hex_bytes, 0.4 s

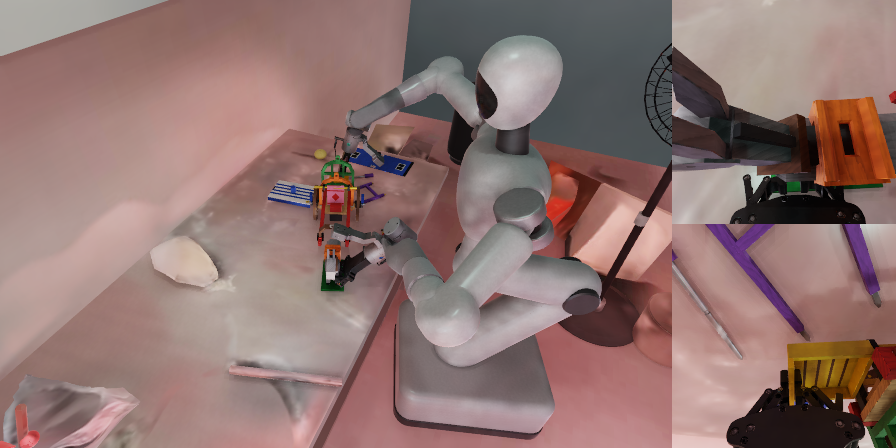R 11 946 1341, -26 97 3, -6 2 -100, 5. L 3 972 854, -70 72 3, 5 1 100, 12. Camera 1016, 0 66 75, 100 0 0

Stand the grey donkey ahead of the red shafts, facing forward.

800800800800800800FFF7D77FB831800800800FFF
